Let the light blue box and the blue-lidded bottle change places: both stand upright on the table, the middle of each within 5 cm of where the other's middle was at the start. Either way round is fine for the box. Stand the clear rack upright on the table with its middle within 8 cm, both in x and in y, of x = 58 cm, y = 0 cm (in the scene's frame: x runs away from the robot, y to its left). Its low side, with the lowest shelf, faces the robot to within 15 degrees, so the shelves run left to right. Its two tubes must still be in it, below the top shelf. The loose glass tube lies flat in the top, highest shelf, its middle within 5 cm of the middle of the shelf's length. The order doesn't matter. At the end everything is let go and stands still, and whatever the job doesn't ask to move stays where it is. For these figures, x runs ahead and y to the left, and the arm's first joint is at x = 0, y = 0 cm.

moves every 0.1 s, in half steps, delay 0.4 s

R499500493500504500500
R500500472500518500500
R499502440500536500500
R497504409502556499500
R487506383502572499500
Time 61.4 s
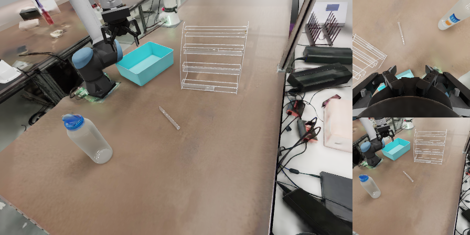C549 R432589424501600498407500462085

R475508362503586500500
R461512345503594500500
R446516334503600500500
R429520332500604500500
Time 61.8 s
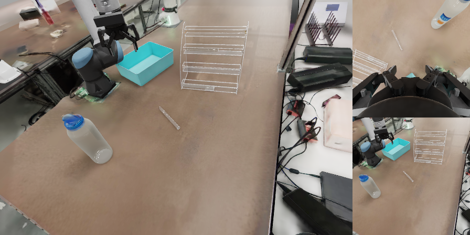C549 R432589413501600498401501486085

R415524336500604500500
R403526347502600499500
R399526361503592500500
R398526379503582500500
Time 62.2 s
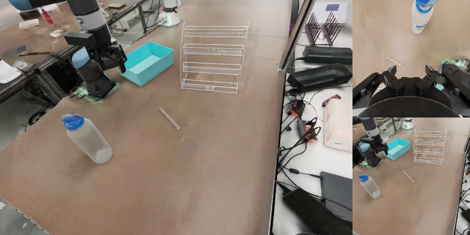C549 R424591384500600499410501545085

R408526403501568502500
R425520430502552499500
R454514458500532500500
R479506481500514500500
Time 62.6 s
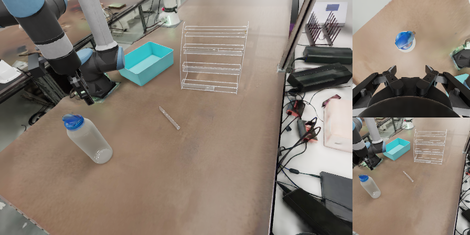C549 R407595357500600500453500588085

R495504497
R498504501
R498504501
R498504501
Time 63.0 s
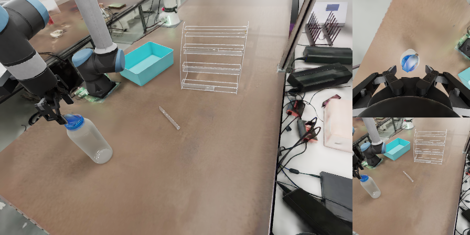C549 R395598345500600500481500598085

R498504501
R500504503
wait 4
R503512500
R507522496
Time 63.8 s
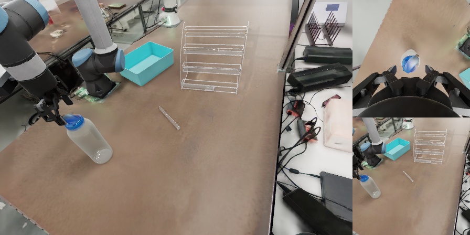C549 R395598344500600500482500598085

R509524498
R506524498
R503526500
R502524499
R503522500
R503520500
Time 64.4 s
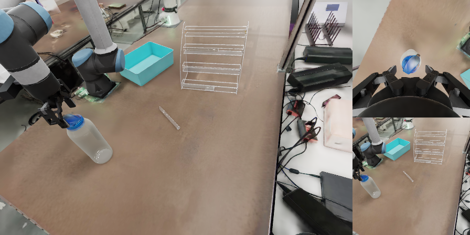C549 R395602344500600500482500598085

R503522500
R500518500
R500514500
R500512500
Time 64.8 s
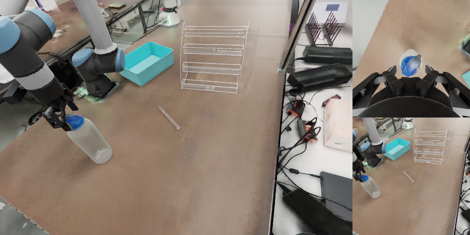C549 R396606344500600500482500598085

R502508499
R502506499
R502502499500500500460
R502500499500500500460
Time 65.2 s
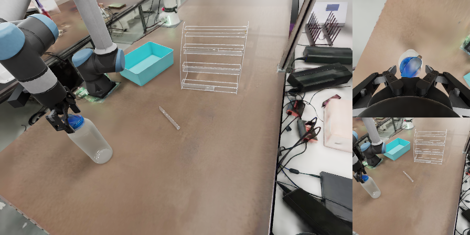C549 R396609344500600500482500598085

R502498499500500500460
R502496499500500500460
R500496500500500500460
R500496500500500500460
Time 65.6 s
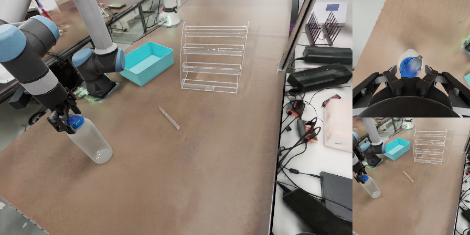C549 R396610344500600500482500598076

R502492499500500500460
R502488499
R502478499
R500468500
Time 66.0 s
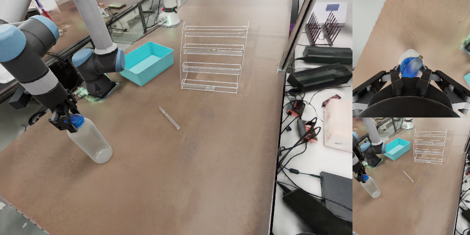C549 R396609344500600500482500598060

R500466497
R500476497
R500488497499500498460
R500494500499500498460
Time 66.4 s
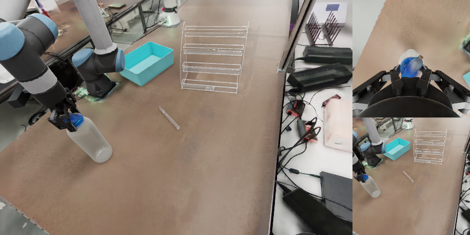C549 R396608344500600501482499598060

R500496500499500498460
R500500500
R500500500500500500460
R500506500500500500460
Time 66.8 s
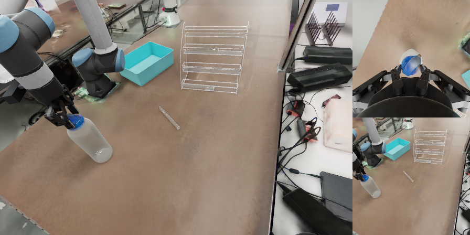C549 R396604344500600500482500598056

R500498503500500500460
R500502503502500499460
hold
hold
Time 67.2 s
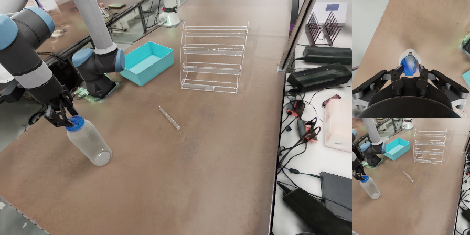C549 R396604344500600499483501598046

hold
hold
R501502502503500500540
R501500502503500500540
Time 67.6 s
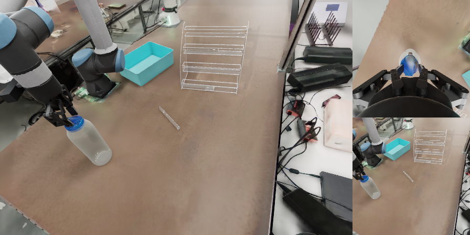C549 R396603344501600499483501598045

R500500503503500500540
R500500503501500502532
R500500500501500502521
R500500500500500500509
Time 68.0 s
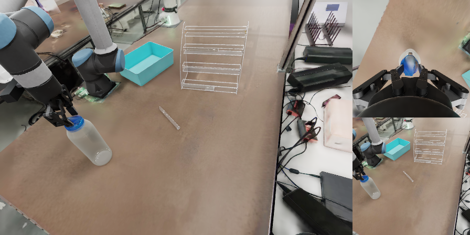C549 R396603344500600500483500598049

hold
hold
hold
hold
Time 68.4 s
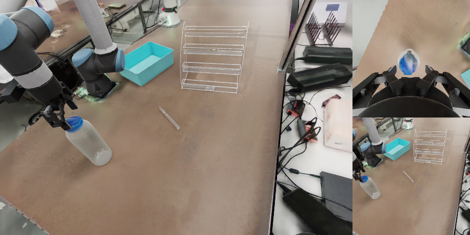C549 R396604344500600501483499598085

hold
hold
hold
hold
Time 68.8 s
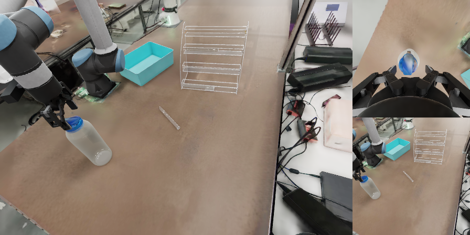C549 R396604344500600501483499598085

hold
R498504491500502500500
R497510484498506501500
R496516480498508501500
R497512487
R499514496
R500516500
R498520501
R498518501
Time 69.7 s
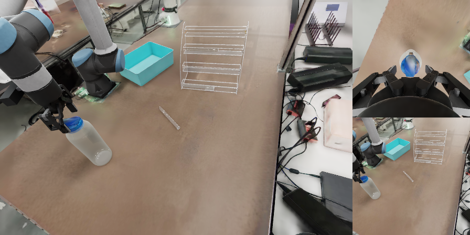C549 R395605341500600500486500599085

R498518501
R500514500
R500512503
R500506503501500502460
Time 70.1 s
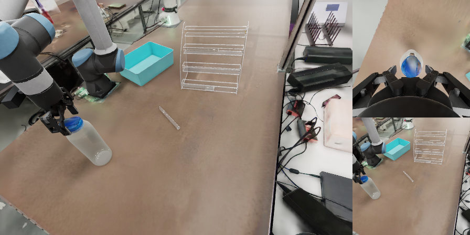C549 R395607341500600500486500599085

R500504503500500500460
R500502503500500500460
R501502502502500499460
R500500500503500500460
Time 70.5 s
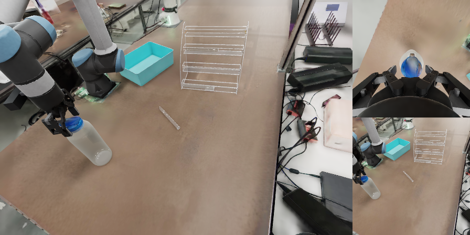C549 R395609341500600500486500599084

R500500500500500500460
R498496501500500500460
R500492503
R500482503
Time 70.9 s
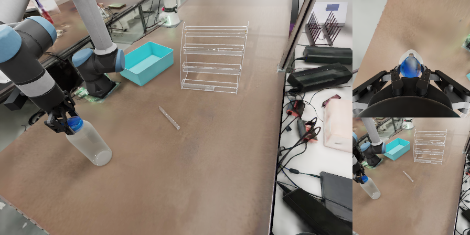C549 R395609341500600500486500599058

R500472500
R500468497
R500478497
R500490500
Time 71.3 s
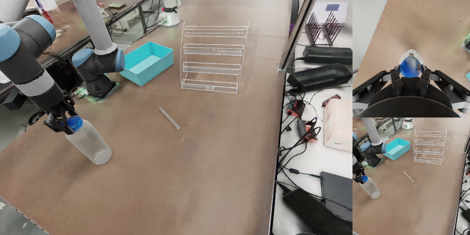C549 R395608341500600500486500599058

R500496500
R500496500
hold
hold
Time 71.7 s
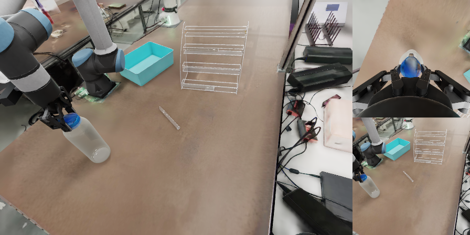C549 R395604341500600500486500599058

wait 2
R512496490
R549490462500498500490
R604484428500494500490
R657486404500492500490
R697496402500492500490
R719508415502492499490
R718520439503492500490
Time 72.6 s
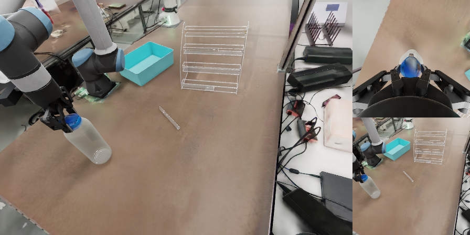C549 R400602337500600500485500599058

R689526464501494502490
R625522484
R557514496
R513506500
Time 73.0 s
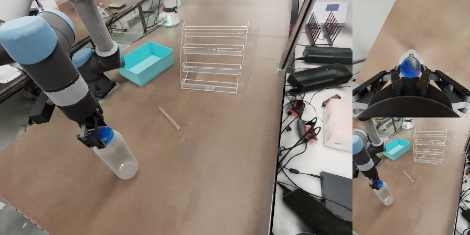C549 R435601320500600500480500598058

R503506500
R503506500
R500506500
R500504500
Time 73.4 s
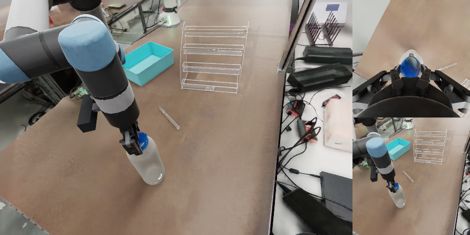C549 R456604317500600500478500598058

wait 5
R500512500
R500524500
R500526500
R500518500
R500510500
R500506500
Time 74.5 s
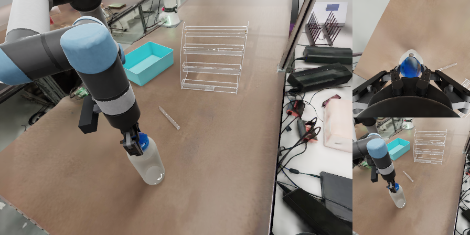C549 R456605317500600500478500598058

R500504503502498499527
R500504503502498499527
R498502501500500500527
R498500501500500500520
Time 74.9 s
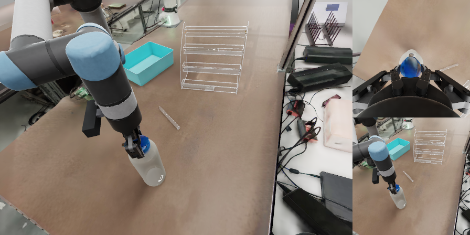C549 R456608317500600500478500598058

R498498501500500500509
R501494502
R500482500
R500470500
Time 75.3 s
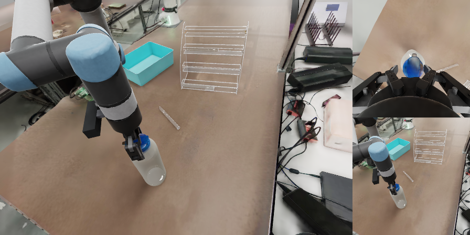C549 R456608317500600500478500598081

R500462500
R500460500
R499460498
R499460498
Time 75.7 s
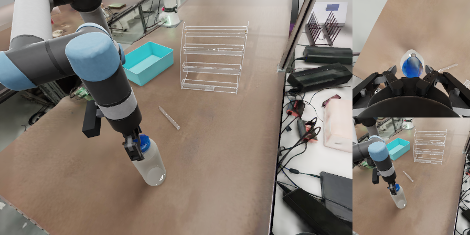C549 R456607317500600501478499598085

R502458499
R502458499
R502468499
R499480498
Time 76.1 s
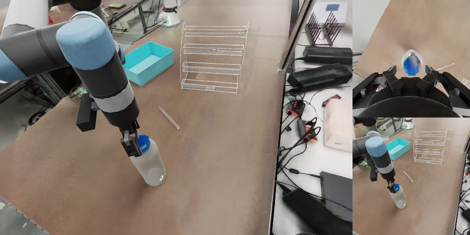C549 R456602317500600501478499598085

R499490498
R500490500
R500492500
R500492500
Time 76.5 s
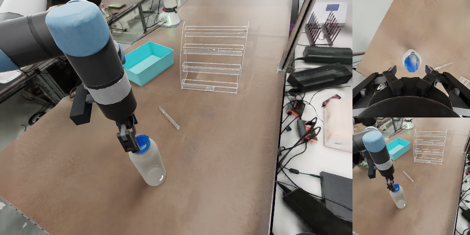C549 R456597317500600501478499598085

R500494500
hold
hold
hold
hold
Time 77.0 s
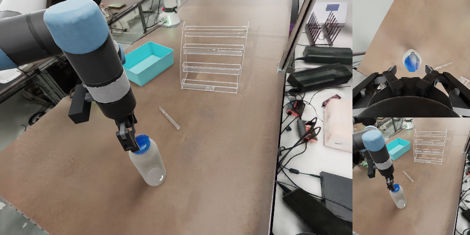C549 R456596317500600500478500598085

R510500515
R539502559500494500500
R580506626502486499500
R610512700504480499500
R619518763506476500500
R608526815506470500500
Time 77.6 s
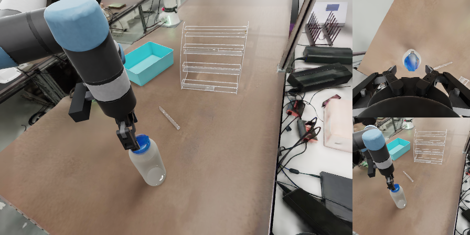C549 R457595319500600500478500597085

R562520714503480500500
R538526735504478502500
R514538778504474502500
R507534745504476502500
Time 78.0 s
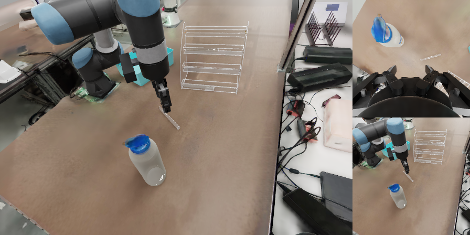C549 R476597356500600502465498594085

R477538736504478502500
R442550758504474505500
R446546728503478503500
R425546696503478503500
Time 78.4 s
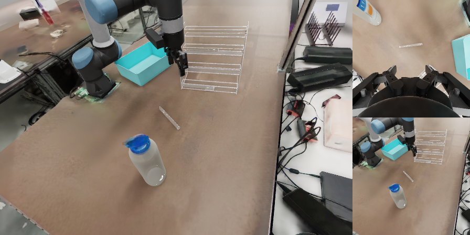C549 R483602404499600505451495587085

R401554696503478503500
R360570738504470505500
R366562683503476503500
R391550625503482503500
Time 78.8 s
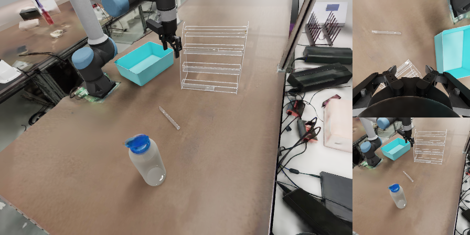C549 R475609445496600506439493579085

R428534573500490503500
R468518530
R489508509
R496506501
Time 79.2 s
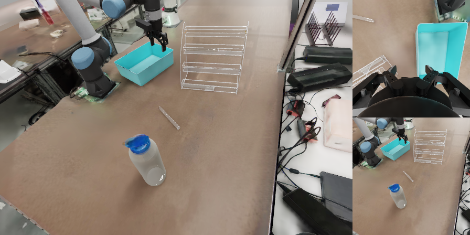C549 R453620480493600507428491568085

R497504503
R497504500
R498504501
R497504500
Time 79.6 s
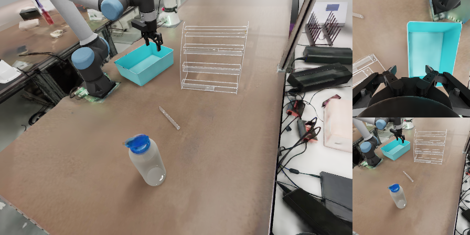C549 R447622487493600506426490566085

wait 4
R502512499
R503524500
R503532500
R502532499
R500530500501498502500
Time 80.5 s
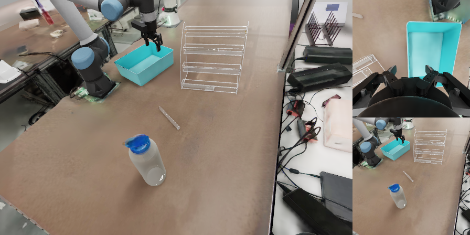C549 R447623487492599506426490566085

R500532500
R500532500
R502532499
R502532499
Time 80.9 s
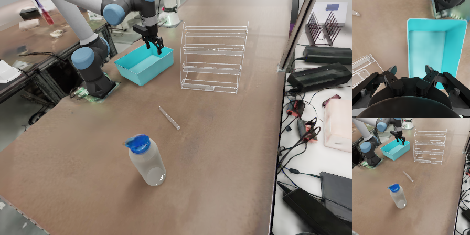C549 R447628487492599506426490566085

R502532499
R502532499
R502530499
R500532500500500500460
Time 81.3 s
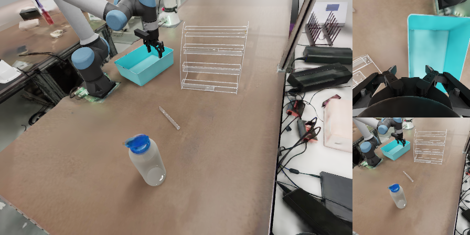C549 R447634487492599507425489566085

R500532500500500500460
R500522500500500500460
R500520500500500500464
R499520498500500500478
